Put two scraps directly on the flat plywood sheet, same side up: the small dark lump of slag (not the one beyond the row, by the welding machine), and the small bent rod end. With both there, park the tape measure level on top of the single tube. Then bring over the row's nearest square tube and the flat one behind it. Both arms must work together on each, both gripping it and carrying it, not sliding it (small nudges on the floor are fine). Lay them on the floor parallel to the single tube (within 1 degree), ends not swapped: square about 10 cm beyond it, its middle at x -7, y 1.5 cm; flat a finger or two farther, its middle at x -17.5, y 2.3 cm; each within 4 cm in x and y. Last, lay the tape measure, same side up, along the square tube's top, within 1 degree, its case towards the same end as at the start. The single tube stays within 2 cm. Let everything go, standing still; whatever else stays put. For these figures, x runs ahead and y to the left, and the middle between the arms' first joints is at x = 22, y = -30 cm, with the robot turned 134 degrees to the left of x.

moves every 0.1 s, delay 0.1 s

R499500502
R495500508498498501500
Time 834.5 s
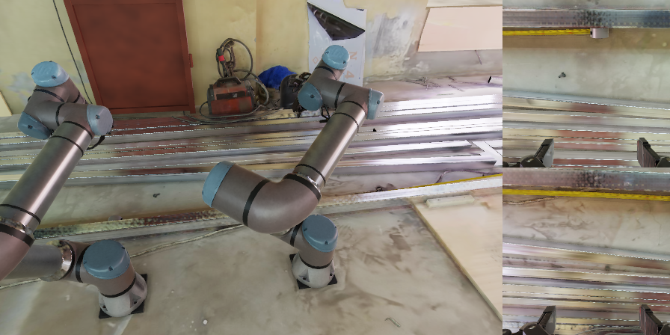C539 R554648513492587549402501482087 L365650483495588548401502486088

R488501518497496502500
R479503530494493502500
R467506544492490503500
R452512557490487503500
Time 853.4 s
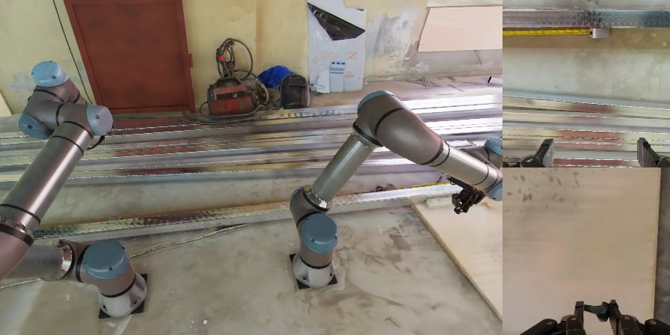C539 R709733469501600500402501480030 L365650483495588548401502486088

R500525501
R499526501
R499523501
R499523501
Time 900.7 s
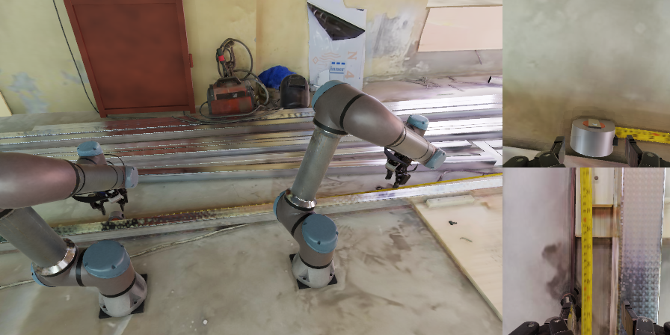C539 R655733512495600499516500401056 L360736472500600500593500536052

L500495501500426500494
L500497501500418500500
L500498501500413500500
L500499501500419500500
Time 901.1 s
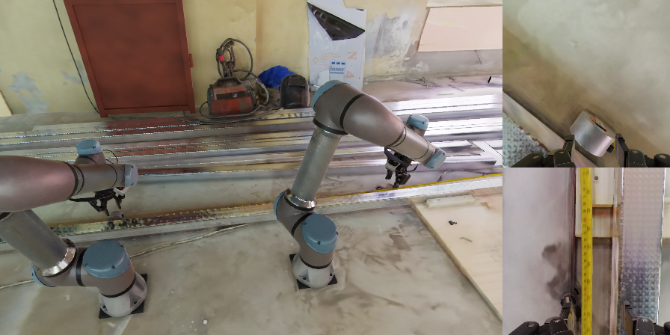C539 R655733512495600499516500401056 L360735472500600500548500588046

L500499501500425500500
L500499501500440500500
L500499501500454500500
L500499501500470500500
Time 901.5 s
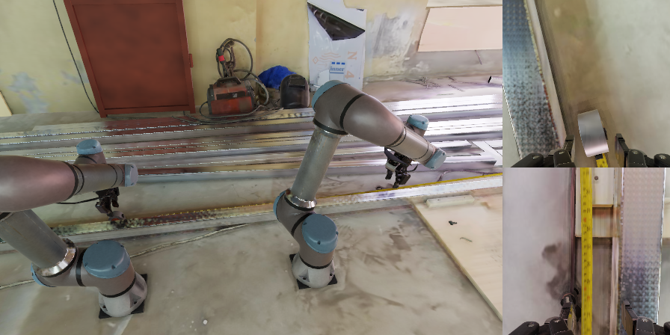C539 R655733512495600499516500401056 L360735472500600500499500600046

L500499501500482500500
L500499501500491500500
L500499501500496500500
hold
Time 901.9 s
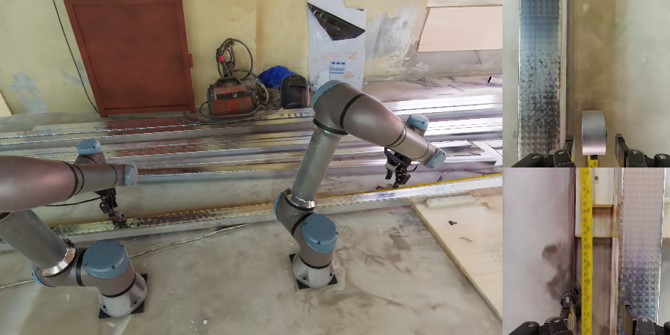C539 R655733512495600499516500401056 L360735472500600500484500599046

hold
hold
hold
hold
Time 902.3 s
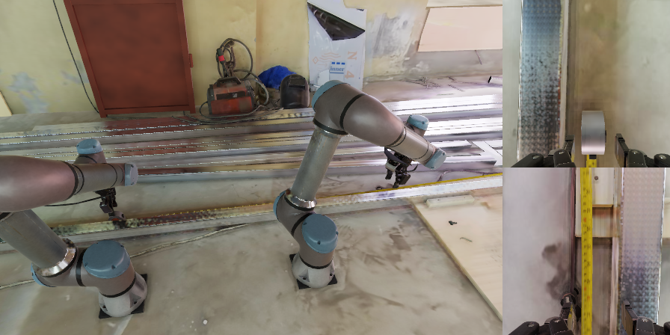C539 R655733512495600499516500401056 L360735472500600500484500599046

hold
R499502503500500498472 L500504500
R499503506500501497472 L499507499
R499505509500501495472 L499511499
R498506511501501495490 L498513498
